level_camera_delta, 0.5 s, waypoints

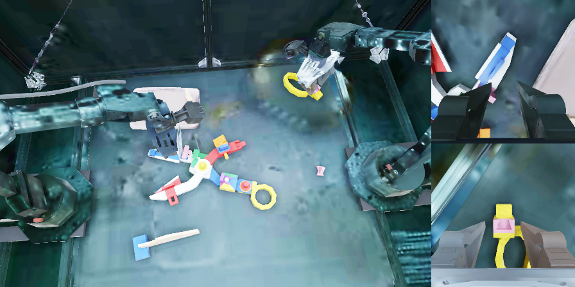R 318 764 501, 13 98 -13, -71 0 -71, 51. L -147 712 291, -1 100 3, -39 -3 92, 35. Camera 795, -1 93 37, 100 1 0

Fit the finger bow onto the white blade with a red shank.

R492496502501501501501 L500500500500500500501
